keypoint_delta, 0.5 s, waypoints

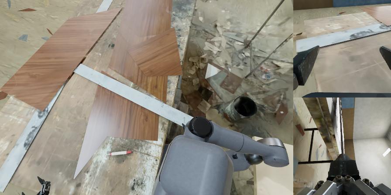R 253 1060 297, -50 2 87, -2 -100 2, 3. L -597 913 -63, -76 25 59, 62 1 79, 88. Camera 1083, 0 90 43, 100 0 0

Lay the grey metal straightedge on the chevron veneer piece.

R620482647479500486478509486
